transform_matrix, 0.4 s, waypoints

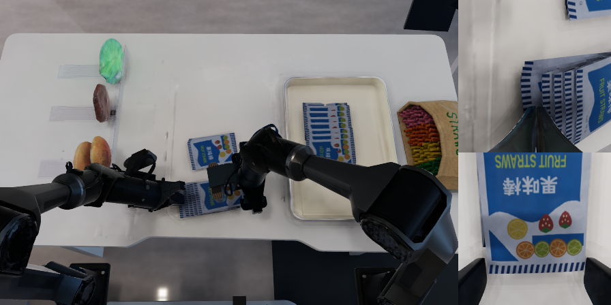R 217 -22 25, -3 12 -99, 98 19 0, 74. L 190 127 19, 9 -57 -81, 11 -81 58, 0. Camera -25 -1 857, 36 2 -93, 1 -100 -1
right matrix: -0.185 0.982 -0.027 0.217 0.976 0.187 0.116 -0.022 0.119 -0.005 -0.993 0.025; gripper: 0.074
left matrix: 0.990 0.113 0.089 0.190 0.144 -0.807 -0.573 0.127 0.007 0.580 -0.815 0.019; gripper: 0.000

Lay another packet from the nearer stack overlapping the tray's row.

right matrix: -0.191 0.981 -0.039 0.216 0.976 0.194 0.101 -0.030 0.107 -0.019 -0.994 0.032; gripper: 0.066
left matrix: 0.990 0.119 0.073 0.187 0.139 -0.819 -0.557 0.129 -0.007 0.562 -0.827 0.015
